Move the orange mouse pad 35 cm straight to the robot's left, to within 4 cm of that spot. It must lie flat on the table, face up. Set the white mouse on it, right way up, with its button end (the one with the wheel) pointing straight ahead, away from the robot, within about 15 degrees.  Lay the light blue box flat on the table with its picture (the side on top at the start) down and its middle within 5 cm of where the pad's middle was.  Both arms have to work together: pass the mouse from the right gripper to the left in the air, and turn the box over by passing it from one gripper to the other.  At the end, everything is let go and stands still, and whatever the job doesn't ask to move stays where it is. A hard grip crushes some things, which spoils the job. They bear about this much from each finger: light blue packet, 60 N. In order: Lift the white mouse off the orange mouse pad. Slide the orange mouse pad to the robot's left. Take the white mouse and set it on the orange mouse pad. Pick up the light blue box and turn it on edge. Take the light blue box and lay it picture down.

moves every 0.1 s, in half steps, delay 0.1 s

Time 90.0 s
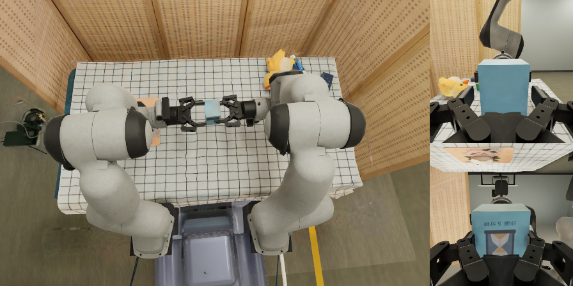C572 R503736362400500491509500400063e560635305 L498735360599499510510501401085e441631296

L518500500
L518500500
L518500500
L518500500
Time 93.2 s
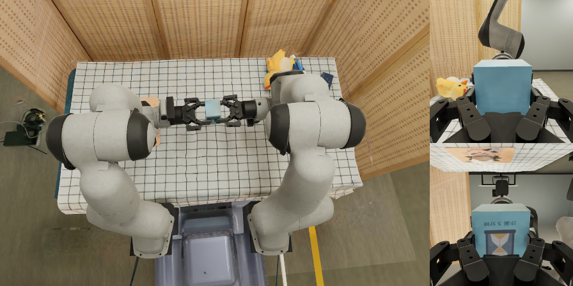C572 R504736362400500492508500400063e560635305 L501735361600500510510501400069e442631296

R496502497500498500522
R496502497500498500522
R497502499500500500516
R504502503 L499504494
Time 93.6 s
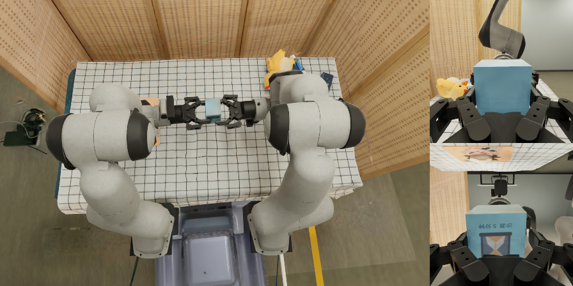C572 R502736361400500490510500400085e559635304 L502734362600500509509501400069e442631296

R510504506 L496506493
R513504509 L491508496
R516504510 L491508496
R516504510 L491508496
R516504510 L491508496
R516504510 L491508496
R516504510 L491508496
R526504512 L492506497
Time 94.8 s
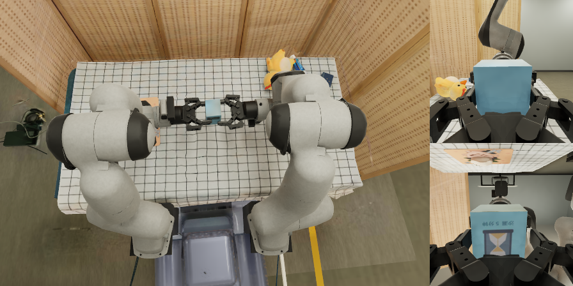C572 R506736362400501491509499400085e560635304 L502735361600500509509500400069e442631296

R582494513501500497500 L500502500503500501490
R584494512503498492500 L499504503503500505490
R591492513503496487500 L499506503502500508490
R595482511502498477500 L499514507501500520490
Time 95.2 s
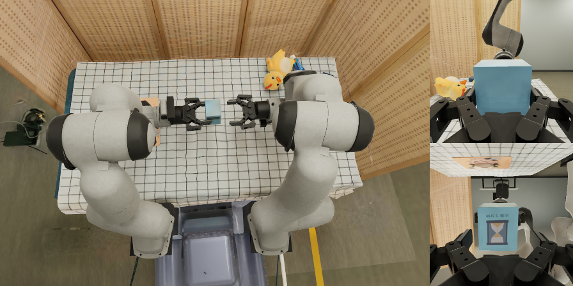C572 R520737362400505492508500400085e565634303 L502735361600501509509500400069e442631296

R595474506503498465500 L502520513499500530490
R591470504505500455500 L504522518498500541490
R586464502505500451500 L511518521497500548490
R580462498506502450500 L512512523496500551490
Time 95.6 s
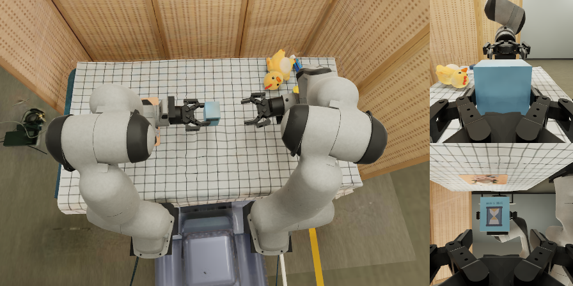C572 R533735362403521491509499400085e568630296 L500742362598515509509500400069e442630294

R578464495506502450500 L514510524497500553490
R578470490506502450500 L512510523497500553490
R577472488505504451500 L510514524495498554490
R577474488505504451500 L510516524495498554490
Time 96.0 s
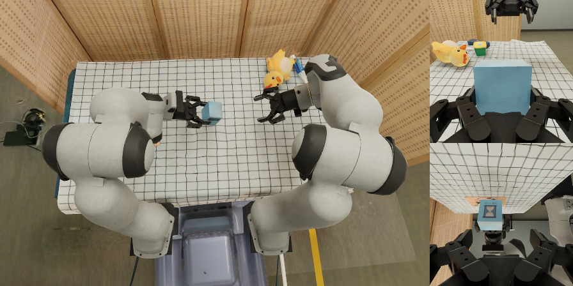C572 R547730362414550491510500400085e571624279 L501747365589544507508500400069e444627287

R579476488505504451500 L510518524497498553490
R573476490505504455500 L509518527496498551490
R567478491504504458500 L509518527496496551490
R548484494505502469500 L508518530496496551490
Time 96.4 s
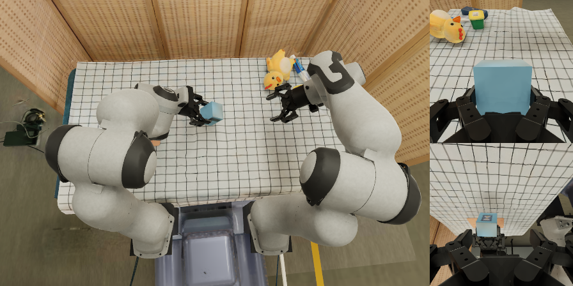C572 R559726361429570493509500400085e572622266 L501753368574567505507499400069e446626284

R533492495502502477500 L509518531499494552490
R518500496500502487500 L510520533499494552490
R510504497500502491500 L512524534499494552490
R505506497499502494500 L513528536501494551490
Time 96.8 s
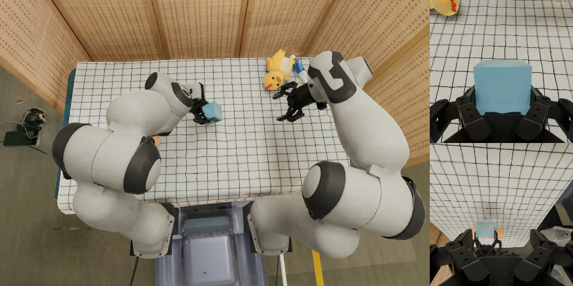C572 R562724360434575495509501400085e572622261 L500757370552585502507498400069e449627284

R505506497 L512532538500494549490
R505504497 L513534540500494549490
R506502499 L514534542502494548490
R506502499 L514532547502494548490
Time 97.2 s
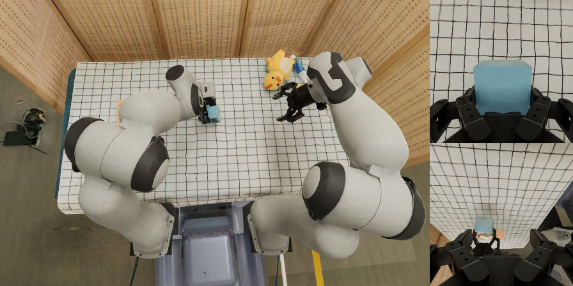C572 R562725360435576495509501400085e572622261 L499763371526596499507497400069e454629287

R504502500 L517530547504496547490
R504502500 L521540541504496538490
R504502498 L523550538504496530490
R504502498 L521556530504496516490
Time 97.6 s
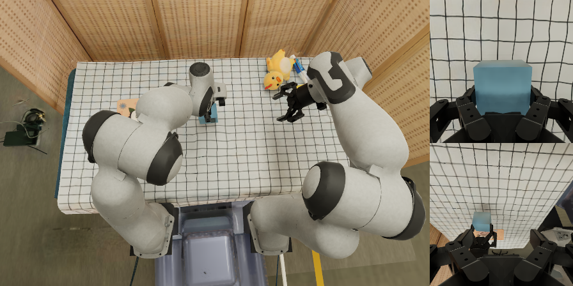C572 R563725360435576495509501400085e572622261 L499768375506600499508498400069e460632291

R504502500 L520556526504496507490
R504500500 L519546524505498502490
R506500499 L521532523506496499490
R506500499 L525520523507496496490
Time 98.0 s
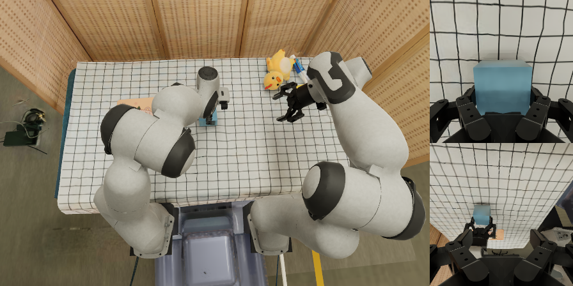C572 R562725360435576495509501400085e572622261 L498778375499600497508497400069e466637296

R506500499 L529512522509496496490
R504500500 L529504522508496494490
R504500500 L530502521508496494490e503506510
L529500519508496494490
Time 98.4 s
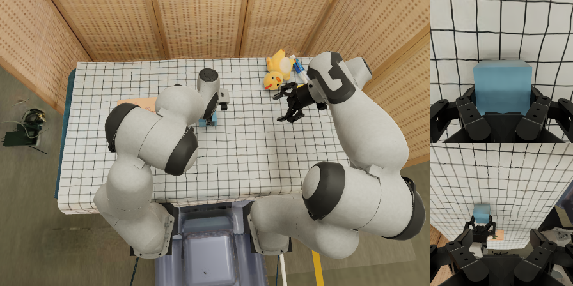C572 R563725360435576495508501400085e572622261 L498780376498600497508497400069e467638297

L529500519508496494490
L527500518507496496516
L527498518507498496516
L529498517507498496516
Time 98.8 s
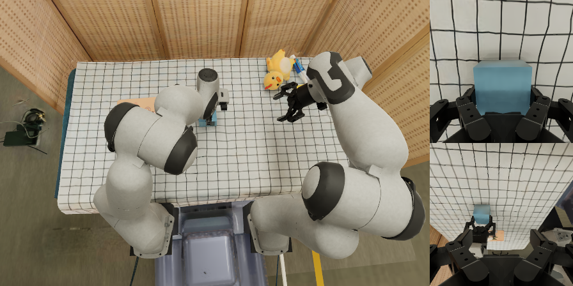C572 R563725360436577495508500400085e572622261 L498780376499600497508497400072e467638298

L527498518507498496510
L527498518507496496500
L525498519507496496500
L525498519507496496500
L525500519507496496500
L525500519507496496500
L524500517507496496500
L525498519507496496500
L525488519507496496500
L525478519507496496500
L524460517507496496500
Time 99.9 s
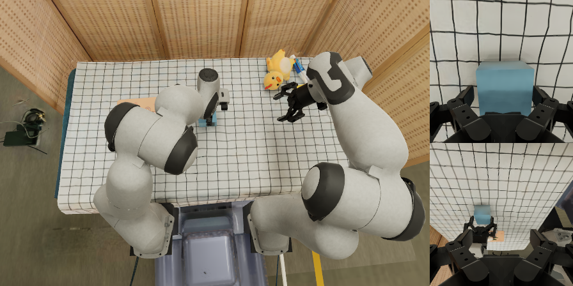C572 R563725360436577495508500400085e572622260 L498780376499600497508497400085e467638298

L522442513507496496500
L521416510505496497500
L520396508505496497500
L519390506504496496500
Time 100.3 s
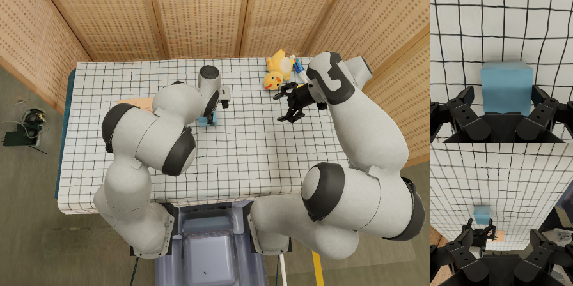C572 R563725360436577495508500400085e572622260 L499774378498600498508498400085e465636295

L518398505506498495500
L518414500505498497500
L519432497505498497500
L521446496505496497500
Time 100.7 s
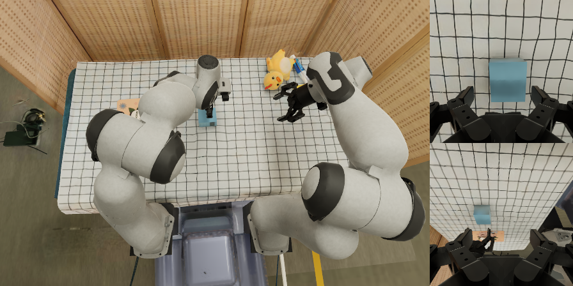C572 R563725360436577495508500400085e572622260 L499763378499600498507498400085e460632291

L521454496505496497500
L519460497
L519466497
L519466497
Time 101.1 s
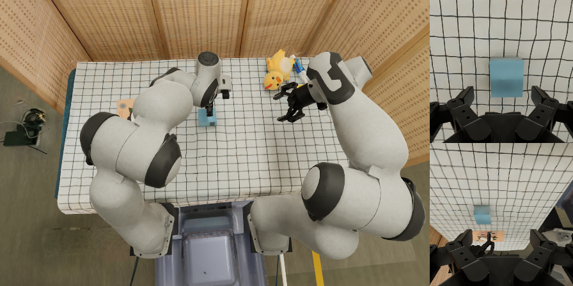C572 R563725360436577495508500400085e572622260 L499759378499600498508498400085e459630289

L520464499
L520462499
L520462499
L520466499
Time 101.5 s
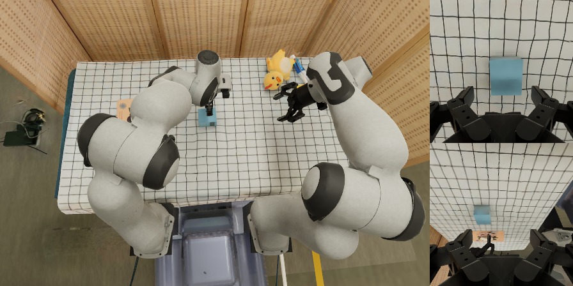C572 R563725360436577495508500400085e572622260 L499756378499600498508498400085e458630288

L520472499
L520476499
L520478499
L518482500
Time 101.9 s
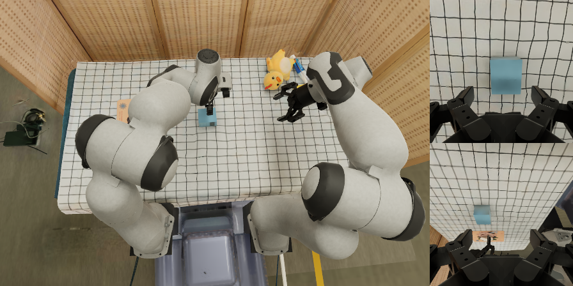C572 R563725360436577495508500400085e572622260 L500754378500600499509499400085e457629287

L512486501
L505494502
hold
hold
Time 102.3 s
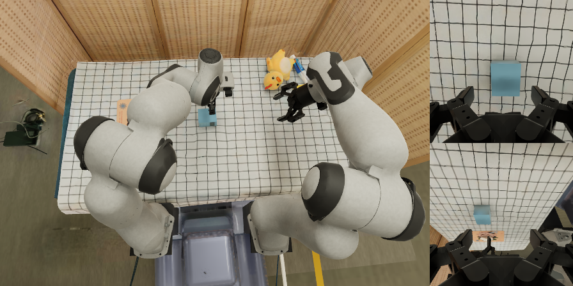C572 R563725360436577495508500400085e572622260 L502753378500600500509500400085e457629285

hold
hold
hold
hold
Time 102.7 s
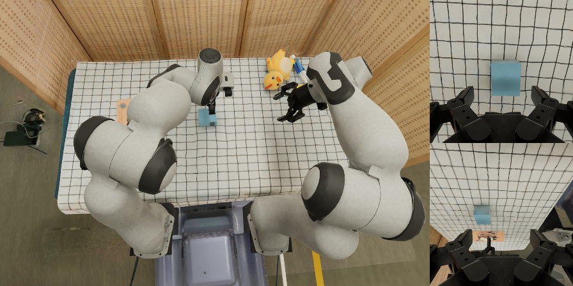C572 R563725360436577495508500400085e572622260 L501753378500600500509500400085e457629285

hold
hold
hold
hold
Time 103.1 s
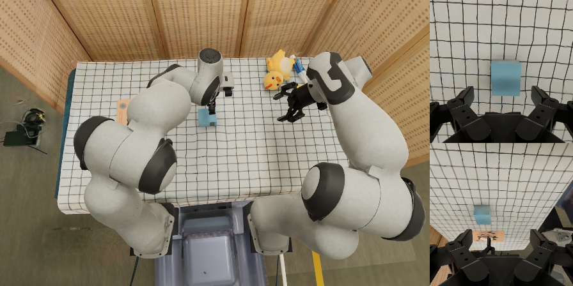C572 R563725360436577495508500400085e572622260 L501753378500600500509500400085e457629285

hold
hold
hold
hold
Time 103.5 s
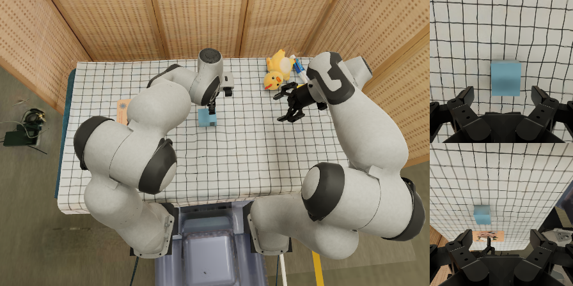C572 R563725360436577495508500400085e572622260 L501753378500600500509500400085e457629285

done
